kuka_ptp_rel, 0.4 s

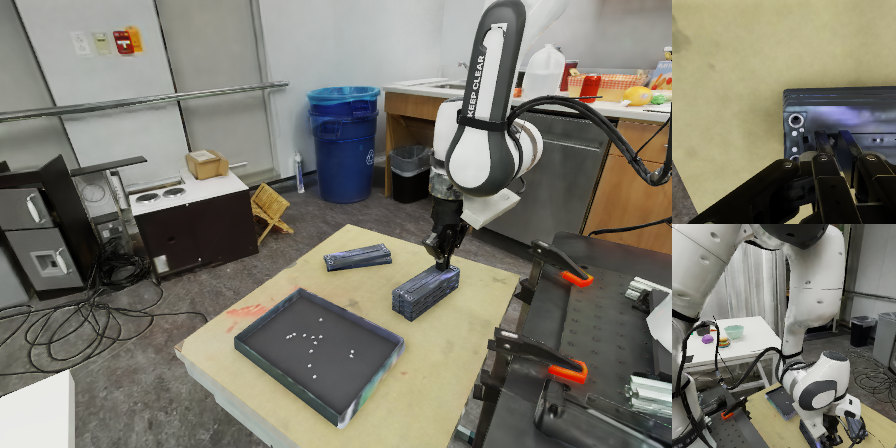R joints -24 35 -1 -146 -13 182 4, 379 -149 -46, 0 0 -100, 26 97 0, 13. Camera 180 489 398, 54 -70 -47, -81 -59 -4

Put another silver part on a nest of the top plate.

PTP_REL {A1 -0.45, A2 -5.13, A3 1.17, A4 -2.29, A5 0.23, A6 -2.90, A7 0.34}
GRIP(16.3)
